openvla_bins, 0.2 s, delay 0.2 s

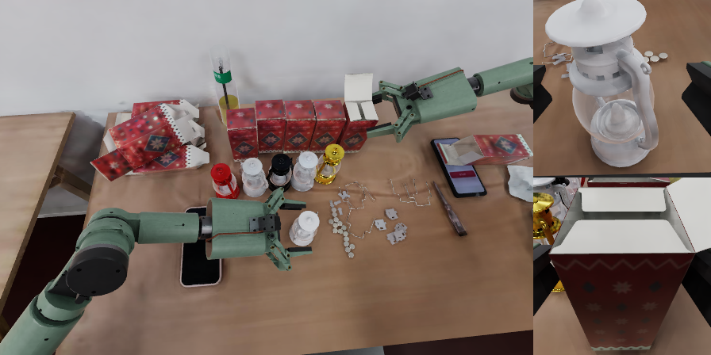R 217 -134 554, -92 22 33, -6 -90 43, 71. L 79 100 489, 90 9 43, 7 94 -34, 75. Camera 551, 0 -43 -90

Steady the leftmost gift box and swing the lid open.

139 126 124 128 129 128 254 113 127 120 128 128 128 254
